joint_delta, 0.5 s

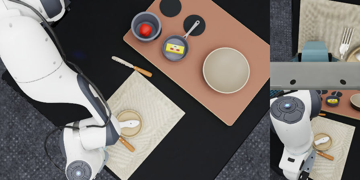R joints -17 47 -14 -88 13 134 3, 618 -338 70, -1 -1 -100, -10 99 -1, 47. Camera 625 -98 880, -6 6 -100, 77 64 -1

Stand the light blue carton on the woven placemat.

R494519507512505509497513
